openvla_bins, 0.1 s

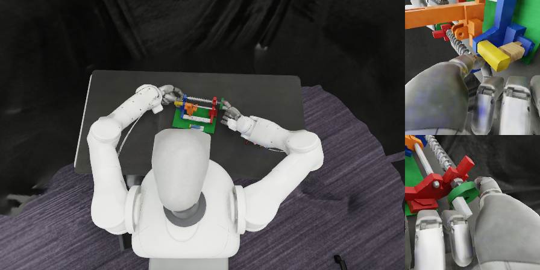R 101 -154 1266, -76 -63 16, 1 -25 -97, 55, tips -45 -68 200, -43 -134 199, -17 -77 100, 3 -78 93, 23 -84 83. L -100 -191 1290, 79 39 48, -19 -60 78, 0, tips -37 91 189, -37 96 189, -20 75 101, 1 77 96, 18 80 85. Camera 1240, 1 -30 -95

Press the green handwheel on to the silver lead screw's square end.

127 128 128 128 128 128 30 128 128 128 128 128 128 128 128 128 128 128 128 128 128 128 128 128 128 128 128 128 0 128 128 128 128 128 128 128 128 128 128 128 128 128 128 128
